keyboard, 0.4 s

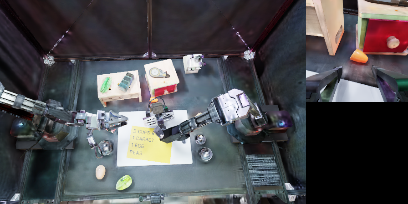R 17 939 380, -19 48 85, 97 -7 25, 55. L -109 777 249, 98 18 -2, 18 -98 0, 39. Camera 972, 1 92 40, 100 -1 0

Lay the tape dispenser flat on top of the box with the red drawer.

R> d7 r1 w1 k1 e3 j2 z8
